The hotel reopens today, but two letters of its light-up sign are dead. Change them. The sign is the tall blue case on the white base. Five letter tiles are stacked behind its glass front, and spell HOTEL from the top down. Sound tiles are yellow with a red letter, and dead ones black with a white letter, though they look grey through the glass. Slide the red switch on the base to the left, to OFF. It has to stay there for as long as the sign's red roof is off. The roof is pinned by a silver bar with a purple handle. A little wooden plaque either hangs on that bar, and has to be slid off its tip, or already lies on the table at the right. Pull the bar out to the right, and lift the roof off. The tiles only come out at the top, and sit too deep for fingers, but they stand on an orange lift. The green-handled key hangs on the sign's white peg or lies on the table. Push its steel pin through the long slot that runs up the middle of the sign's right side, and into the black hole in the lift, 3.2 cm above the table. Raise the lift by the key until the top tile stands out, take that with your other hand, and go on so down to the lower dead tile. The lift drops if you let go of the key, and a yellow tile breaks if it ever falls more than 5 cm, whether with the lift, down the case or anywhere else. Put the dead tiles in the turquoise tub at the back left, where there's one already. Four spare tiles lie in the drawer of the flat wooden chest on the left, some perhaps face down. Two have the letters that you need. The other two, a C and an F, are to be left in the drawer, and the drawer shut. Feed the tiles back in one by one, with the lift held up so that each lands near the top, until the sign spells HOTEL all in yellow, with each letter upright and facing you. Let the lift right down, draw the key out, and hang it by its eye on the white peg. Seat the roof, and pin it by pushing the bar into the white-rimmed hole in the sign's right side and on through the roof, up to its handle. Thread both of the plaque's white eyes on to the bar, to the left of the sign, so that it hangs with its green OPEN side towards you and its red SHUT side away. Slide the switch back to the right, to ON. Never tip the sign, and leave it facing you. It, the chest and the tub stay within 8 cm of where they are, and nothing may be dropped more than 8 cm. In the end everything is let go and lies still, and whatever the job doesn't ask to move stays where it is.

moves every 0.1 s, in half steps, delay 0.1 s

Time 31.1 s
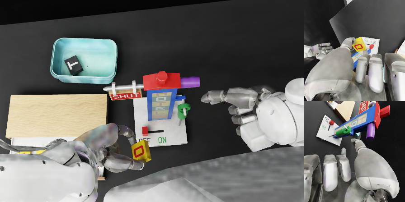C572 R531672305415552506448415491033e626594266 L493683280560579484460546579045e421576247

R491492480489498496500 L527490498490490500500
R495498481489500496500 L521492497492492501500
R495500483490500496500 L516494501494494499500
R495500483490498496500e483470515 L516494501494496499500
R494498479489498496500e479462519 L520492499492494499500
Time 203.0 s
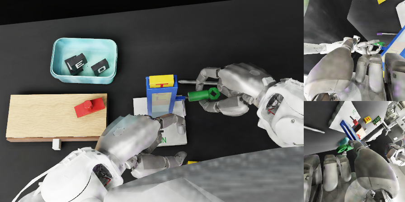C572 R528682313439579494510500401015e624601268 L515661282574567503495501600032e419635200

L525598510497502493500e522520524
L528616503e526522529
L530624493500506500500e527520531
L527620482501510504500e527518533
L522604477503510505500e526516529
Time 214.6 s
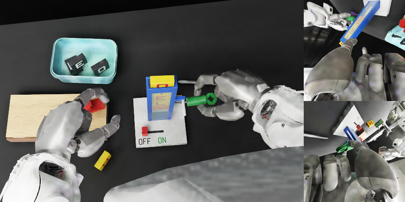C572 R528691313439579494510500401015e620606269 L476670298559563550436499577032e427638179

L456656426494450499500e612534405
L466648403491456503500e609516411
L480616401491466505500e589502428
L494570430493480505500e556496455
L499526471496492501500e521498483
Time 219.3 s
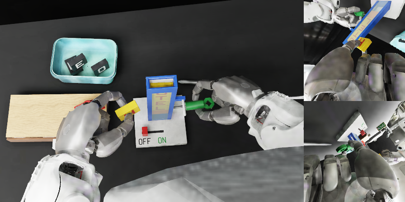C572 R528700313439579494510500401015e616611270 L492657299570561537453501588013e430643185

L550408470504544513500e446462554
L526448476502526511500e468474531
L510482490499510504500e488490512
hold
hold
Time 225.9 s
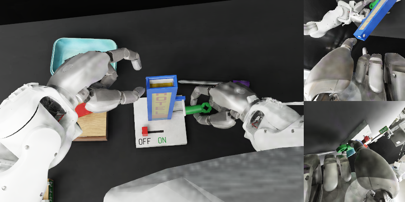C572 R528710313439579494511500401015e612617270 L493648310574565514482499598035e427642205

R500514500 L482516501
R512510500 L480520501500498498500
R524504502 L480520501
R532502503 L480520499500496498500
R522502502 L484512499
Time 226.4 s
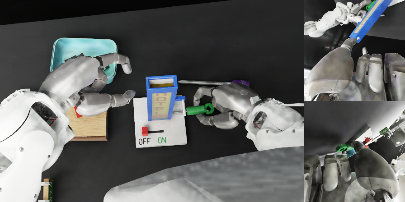C572 R531712313439579494511500401015e612618270 L487653310575564517479499598035e426641202

R522502502 L484514499
R526502500 L482516501500498498500
R518502501 L488512500
R514502500 L490512500
R516502501 L484518501502498498500
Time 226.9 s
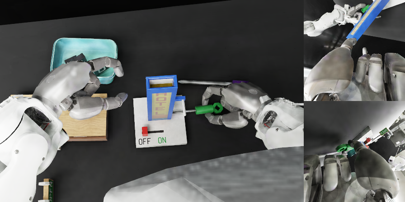C572 R536712314439579494511500401015e615617268 L484656310575564518478499598035e425641200

R524500500 L482522501
R528500501 L482522499500496498500
R530500501 L482520499
R520500499 L486516500
R510492491505494495500 L486514502500498500500
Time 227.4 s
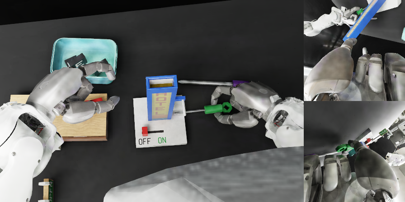C572 R542711314440580494512501401015e618615267 L479662310576562520476499597035e425641198

R503482484510488491500 L484518501500496498500
R503486492507492493500 L490512500
R501488492505494493500 L490514500
R496482485508490491500 L486520502500498498500
R496478485510488490500 L484522501500496498500
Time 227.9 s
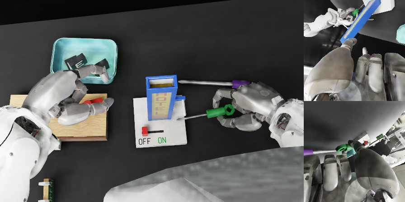C572 R542707310446584494520506402015e620611267 L476666310576561521474499596035e425641197

R496480485510490490500 L484522499
R497480483512490490500 L486522500500496498500
R497480483512488490500 L486520502
R496478485510488490500 L486518502502498498500
R496480485510490490500 L487516502
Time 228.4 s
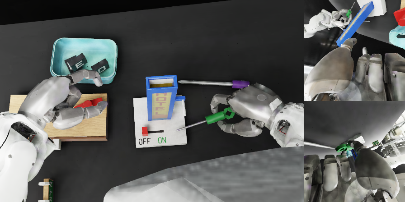C572 R540702306455589497532514406015e623605267 L472671310576560524471499596035e425641196

R496480487512488488500 L488518500500498498500
R496480485515484484500 L488518500
R496484487515486486500 L490514500500498498500
R494484487515486486500 L492514501
R494480485515484484500 L489516502500496498500
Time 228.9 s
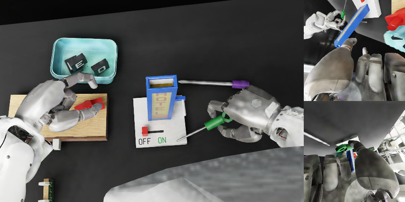C572 R539697301466594504546520414015e624600268 L469676310577559525469499595035e426641196

R496482489512486488500 L489514502
R493484491515484486500 L490514500
R492482486519478481500 L490514500
R490480488522476479500 L488518500500498498500
R490482490522478479500 L486520502500496498500
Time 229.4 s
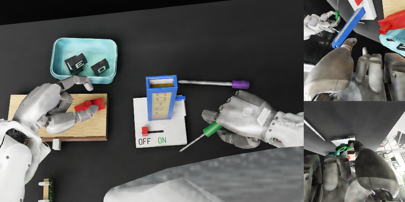C572 R537692298479597514565524428015e624596269 L466680310577558527467499595035e426642196

R488484490521478481500e497494504 L490514500
R487484492521478481500e495494503 L494508501
R489488492520478479500 L496506501
R487488496520476479500 L496506501502498498500
R485488495522476479500 L494506501
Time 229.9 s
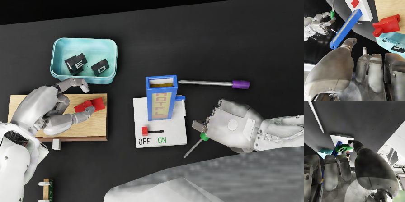C572 R533689295493595530583523449015e621593272 L464683310577557529466499594035e427642196

R485488495522478479500 L494508499
R482488497521478481500 L494508501
R480488497521476481500 L494508501
R480488499520476479500 L494508501500498498500
R482488499519478481500e444462531 L494508501
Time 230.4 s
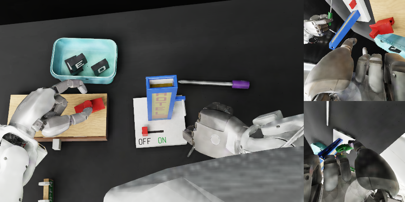C572 R529686294502588548595513472015e613588277 L462685310577557529465499594035e427643197

R488492498512486488500e453464524 L496506501
R487490502512488490500 L496506501
R488492500512486488500 L494508501
R486492500512486488500 L494508501500498500500
R490494498509492493500e457472513 L496504499
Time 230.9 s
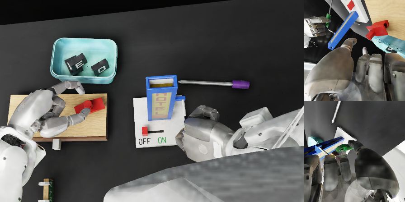C572 R525684294505581559599504486015e602582282 L460687310577556530464500593035e428643197

R492494499507492495500e455470513 L494506499
R489492502507490493500 L492508501
R490494500508492491500 L494508501502498498500
R490496498507492493500 L496508501
R492496499507492495500e464480506 L496508501
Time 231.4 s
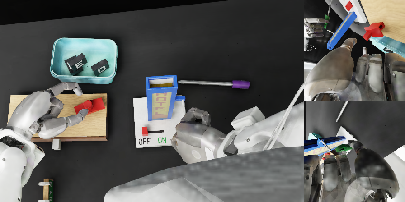C572 R523682294505577564600500493015e595577284 L459689310577556531463499593035e428643197

R494496501507494495500e462478506 L496506501
R494494501505496495500 L496504499
R496496499503496496500
R496496499505496497500
R494496499505496495500
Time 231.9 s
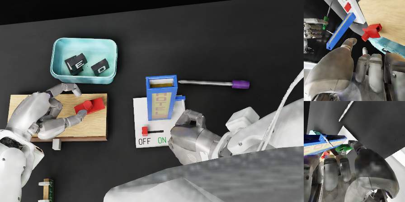C572 R522681294505574567600496497015e589574285 L458690310577556531463499593035e428643198

R494496501505494495500e471484501
R496498501505494497500e469484501
R494496501505496497500
R494496501505496497500
R494496499505494495500
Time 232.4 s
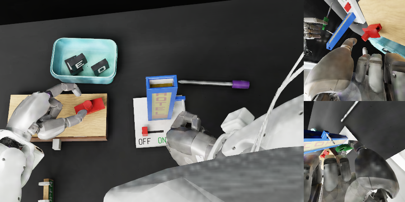C572 R520680294504571570600492501015e584572285 L458690310577556531463499593035e428643198

R494496499505494495500
R494496501505496497500
R498498502
Re488492500
Re488492498
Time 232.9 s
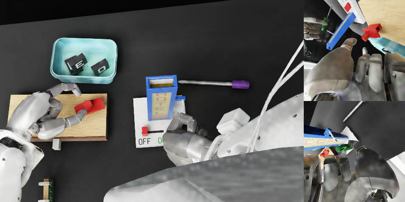C572 R519680294504569572599490504015e581571285 L458690310577556531463499593035e428643198

hold
hold
hold
hold
R501502506 L506510503
R500502512 L511520506
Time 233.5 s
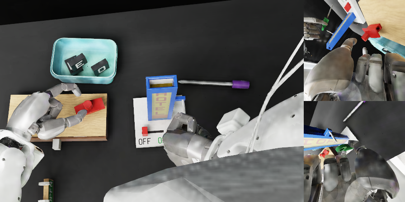C572 R519680294504569572599490504015e580570285 L458691310577556531463499593036e429644198

R500500512 L513520506500502500500
R500500512 L511518506
R500500514 L511518506
R500502512e488490498 L511518504
R500502512e484490497 L511518504
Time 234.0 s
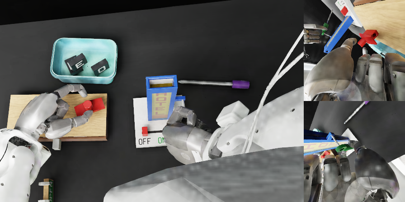C572 R519680298504569572599490504015e580569285 L461696312577556531464499593036e431645201

R498500512 L508510503500500498488
R498500510 L504502503500500498488
R499502508 L500500500500500500482
R499502506 L500500500500500500488
R499502504
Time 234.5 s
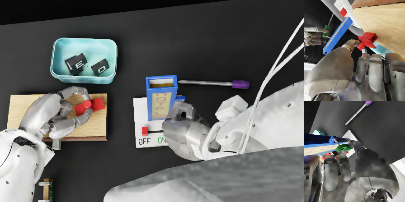C572 R519680300504569572599490504015e578568285 L462697312577555530464499593017e432646202

R499502504 Le491494503
R499500506e488492498 Le489494504
R499500506e488490498
R499500506 L500496500
R501502506 L502492500
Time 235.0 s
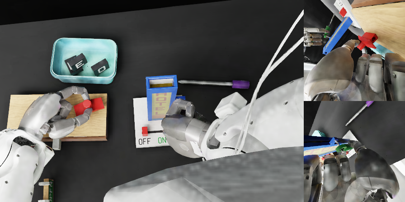C572 R519681302504569572599490504015e577568285 L462697312577555531464499593017e431645202

R499500504 L500488500
L500486500
L500486500
L500486498
L500488498
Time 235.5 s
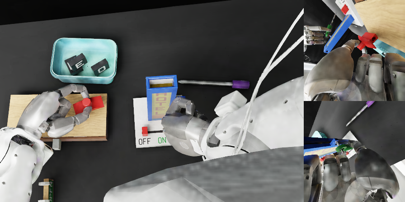C572 R519681302504569572599490504015e577568285 L462694312577555531464499593017e430644201

L500490500
L500490500
L500490500
L502492498
L502494498
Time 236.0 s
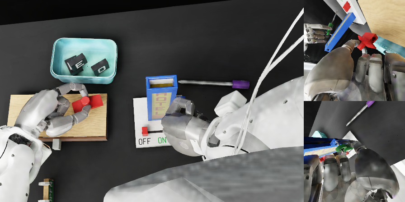C572 R519681302504569572599490504015e577568285 L462691312577556531464499593017e429644200

L500494500
L500494500
L500494500
L502494498
L502492498
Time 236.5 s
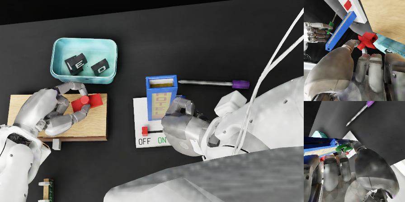C572 R519681302504569572599490504015e577568285 L462689312577556531464499593017e428643200

L500494500e487490502
L500494500e487490502
L500492500
L502494500
L500496500
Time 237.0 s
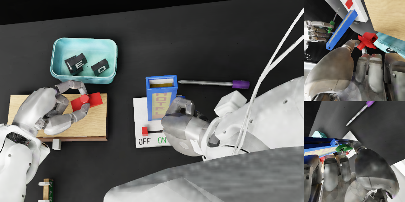C572 R519681302504569572599490504015e577568285 L462688312577556531464499593017e427642199

hold
hold
hold
hold
hold
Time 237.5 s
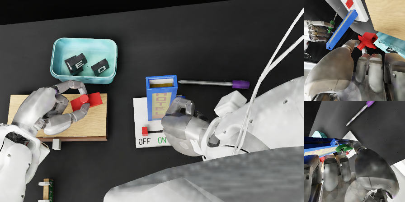C572 R519681302504569572599490504015e577568285 L462688312577555530464499593017e426642199

hold
hold
R500500500500498500514 L502488498
R500500500500498500509 L502478498
R500500500500500500514 L503476496500504500500
R500500500500500500511 L503474496
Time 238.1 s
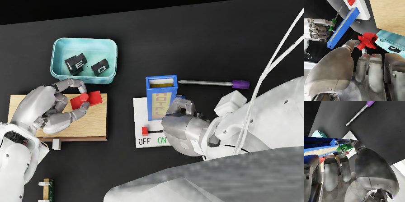C572 R519681302504569572599490505025e577568284 L462684312578555530465499594017e425641198

R500500500500500500506 L503472496
L503476496
L503478496498502500500
L503478496
R503478472 L511454496500504502500
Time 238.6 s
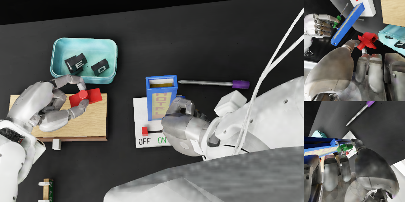C572 R519680302504569572599490505029e578567284 L463677311578555529466499594017e423639197

R508454442 L521428495500508502500
R511466459495506505500 L515448496
R515490482492510509500 L506476499
R519504493490514512500 L509482497500502500500
R523512496487518516500 L513478498
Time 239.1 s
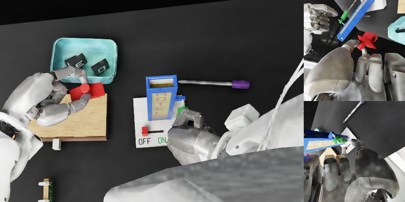C572 R522675293504573568600495499029e584565283 L467665311579556526470499595017e420637196

R523514498487518516500e561532500 L513478498
R524514500487518514509e565536499 L513476498500504500500
R526516502485520514509 L513476498
R522514502487518514505 L512478500
R521512506487518514500 L512480500
